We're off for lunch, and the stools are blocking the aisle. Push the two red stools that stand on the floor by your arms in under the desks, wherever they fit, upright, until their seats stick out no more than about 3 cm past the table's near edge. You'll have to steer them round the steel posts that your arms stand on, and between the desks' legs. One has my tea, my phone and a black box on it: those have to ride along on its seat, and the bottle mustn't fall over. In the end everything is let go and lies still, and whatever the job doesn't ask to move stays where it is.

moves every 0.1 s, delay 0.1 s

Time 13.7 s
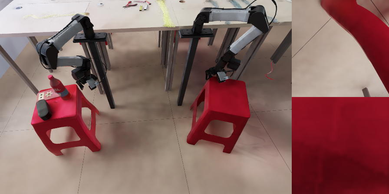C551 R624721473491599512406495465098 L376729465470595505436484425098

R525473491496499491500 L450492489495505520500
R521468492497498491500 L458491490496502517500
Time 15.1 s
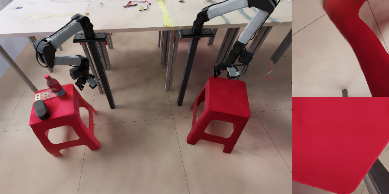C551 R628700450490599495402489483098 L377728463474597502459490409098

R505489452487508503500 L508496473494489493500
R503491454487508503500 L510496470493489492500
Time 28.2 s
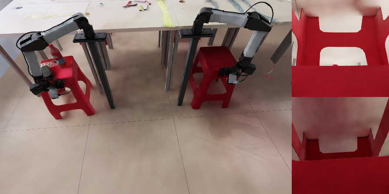C551 R656729489493590544400494497098 L317730470484576562403499476098

R526488540511504496500 L480484552514501499500
R525489542512504496500 L480485555515501499500
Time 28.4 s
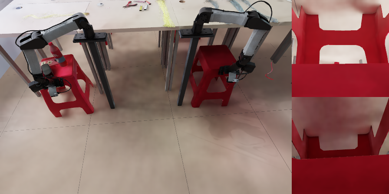C551 R657728494493588547400494496098 L314729476485575564402499478098

R524490539511504496500 L483487551514501499500
R523491542513504496500 L485488555515501499500
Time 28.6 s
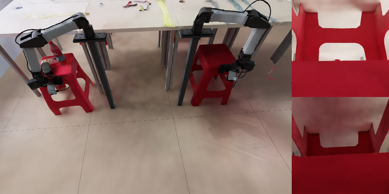C551 R658728498494587549400495495098 L311729481485574566402498480098

R522492545514504497500 L487489557516501498500
R520493542513504497500 L489489552515501497500
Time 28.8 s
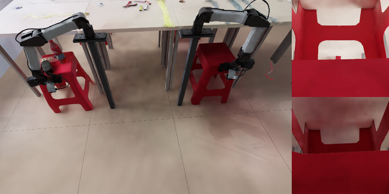C551 R659728503494585552400496495098 L308729487485572568402497481098

R520493544514503497500 L489489555515501497500
R520493545515503497500 L489488557515502497500
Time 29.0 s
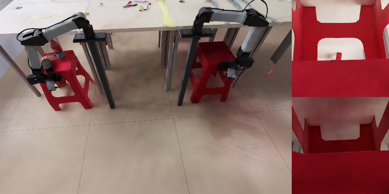C551 R659728509494583555400496494098 L306729493486570570402497483098

R520493541514503497500 L491489553514502497500
R520492541514503497500 L490488555515503498500
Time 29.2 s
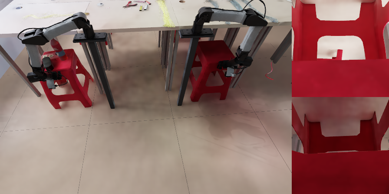C551 R660728514493580559400496494098 L303729499487568572401497484098

R520491540514503497500 L491488557515503498500
R520490534513503497500 L493488549514502498500
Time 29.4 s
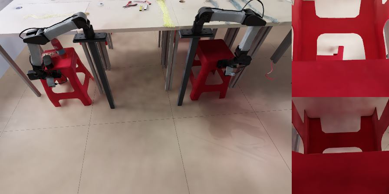C551 R660728518493578562400496494098 L301729504487566574401497486098

R520490533512503497500 L493487549514503498500
R521490533512502496500 L493487548514503499500
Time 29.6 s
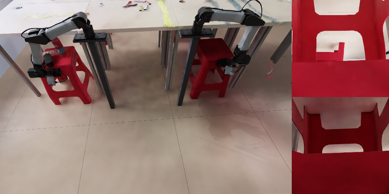C551 R660728521493576565400496494098 L300729510488564576401497487098

R521490533512502496500 L493487546513503500500
R520490533512502496500 L495486544513503500500
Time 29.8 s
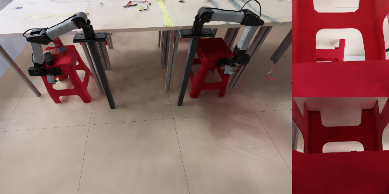C551 R660729524493574567400497493098 L298730514488562577401496488098

R519489526511502497500 L496486539512503500500
R519488521511501497500 L496486534512504500500
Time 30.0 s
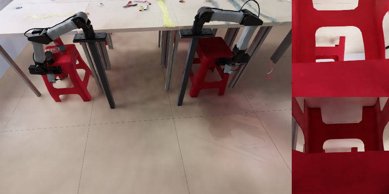C551 R660728527493572569400497493098 L297729518488561579401495488098

R519488509509501497500 L498486520511503500500
R519488500508501497500 L499485508510503499500
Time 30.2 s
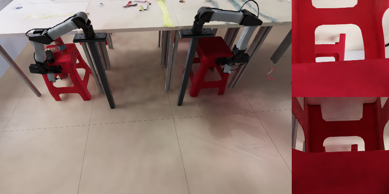C551 R661728528493571570400497493098 L296729520488559580401494489098

R518486488506502497500 L502483492508502498500
R518485479505501496500 L504481479508502498500
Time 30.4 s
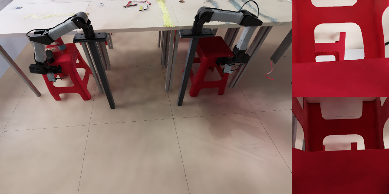C551 R662728528493569572400497493098 L296729520489558581401494490098

R516483470504502497500 L506476469507502498500
R518479467502501497500 L504470461505501498500
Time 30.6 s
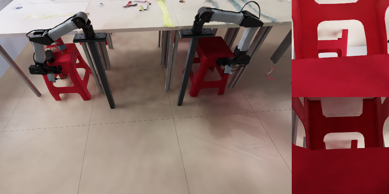C551 R661727523493568573400497494098 L298728516490556582401495491098

R519477471502500496500 L501467465505501499500
R522465471501499496500 L497455473504502500500
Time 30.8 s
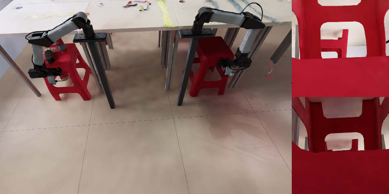C551 R660726518493567574400495495098 L301728509490556582401497490098

R528453469501499495500 L493446478504502501500
R533441469500500494500 L492439481504502502500
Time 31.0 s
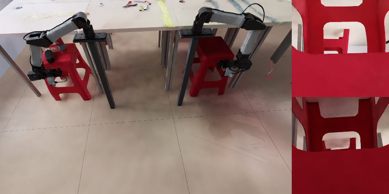C551 R660723515491566575400494494098 L303724506492556583400499491098

R533437471499500493500 L489439481504501503500
R528439477499500495500 L491439483504500502500
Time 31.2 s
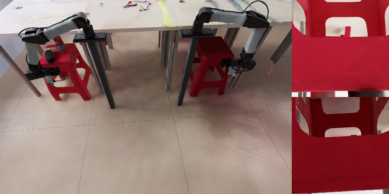C551 R663714510494566575400497495098 L302716503492555583400497492098

R522443482499499496500 L495440486503500501500
R518449485 L497441490503500500500
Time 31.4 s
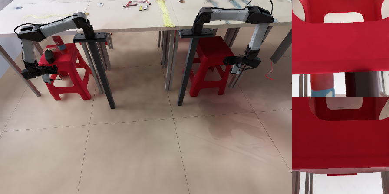C551 R665707508494566575400498494098 L302710501491555583400496492098

R517453487 L496442491503499500500
R518459488498501498500 L494449492503499501500
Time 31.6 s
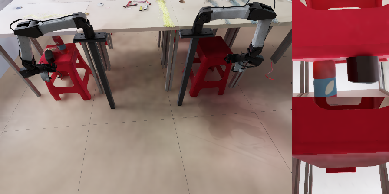C551 R665701507493565576400497493098 L303703500492555583400496493098

R518464489498501497500 L495456493503499500500
R517472491498501497500 L495467495
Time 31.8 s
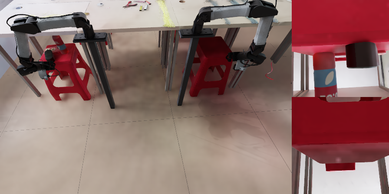C551 R666697507492565575400497493098 L302699499491555583400495493098

R516479491498502497500 L496475497503499499500
R516484492498502497500 L497479498503499498500
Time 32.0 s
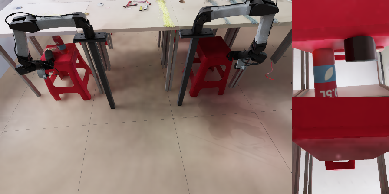C551 R666696507492565576400497492098 L303698499491555583400495493098

R517485492498502497500 L496479498503499499500
R518485492497502496500 L495479498503499499500
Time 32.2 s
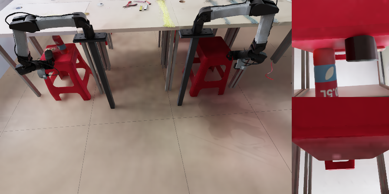C551 R665696507492565576400496492098 L303697499492555583400495493098

R519485491497502496500 L495480498503498499500
R518486492498502496500 L494481498
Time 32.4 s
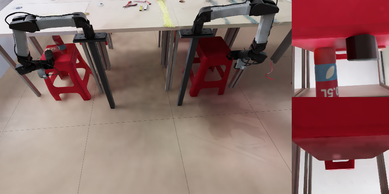C551 R667695506493566575400497492098 L303696499492554584400496493098

R513491494498502497500 L495485499
R507497497 L497492500
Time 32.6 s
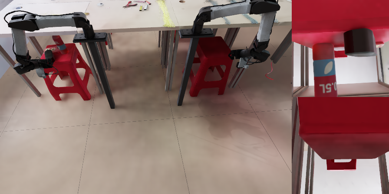C551 R669692505495566575400500493098 L301693498491553584400495492098

R503500500
R501501500 L503502501
